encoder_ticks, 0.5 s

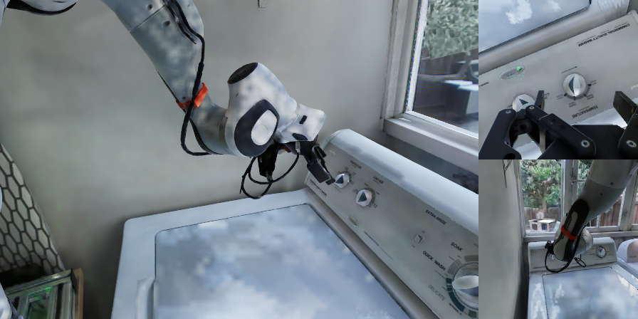R joints 44 32 -28 -122 6 190 47, 693 185 139, 64 2 -77, 36 87 32, 88. Camera 220 -395 492, 35 85 -40, 91 -40 -6
2550,2416,1734,657,2118,4210,2583,88

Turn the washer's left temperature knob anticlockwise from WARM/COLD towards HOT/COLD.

2535,2432,1745,675,2115,4211,2585,48
